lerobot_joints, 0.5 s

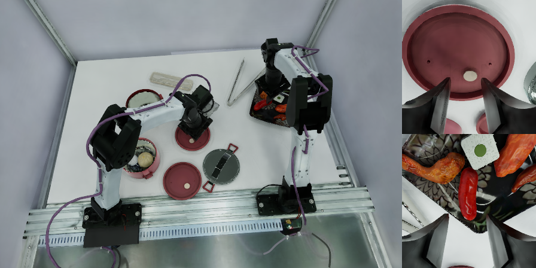R joints 1 124 103 -64 13 65, 429 -304 77, 10 -23 -97, -90 -43 1, 54. L joints -46 119 86 -43 0 -1, 289 9 39, 18 -18 -97, -71 -70 -1, 44. Camera -151 -8 888, 46 -2 -89, -7 -100 -2
{"right_j1.pos": 1.2, "right_j2.pos": 124.0, "right_j3.pos": 103.1, "right_j4.pos": -64.1, "right_j5.pos": 13.0, "right_j6.pos": 64.8, "right_grip.pos": 60, "left_j1.pos": -46.2, "left_j2.pos": 119.0, "left_j3.pos": 86.4, "left_j4.pos": -43.4, "left_j5.pos": -0.5, "left_j6.pos": -0.8, "left_grip.pos": 48}

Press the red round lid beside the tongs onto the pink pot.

{"right_j1.pos": 1.2, "right_j2.pos": 124.0, "right_j3.pos": 103.2, "right_j4.pos": -64.1, "right_j5.pos": 13.0, "right_j6.pos": 64.8, "right_grip.pos": 61, "left_j1.pos": -46.8, "left_j2.pos": 119.9, "left_j3.pos": 84.7, "left_j4.pos": -42.2, "left_j5.pos": 0.0, "left_j6.pos": -0.5, "left_grip.pos": 49}
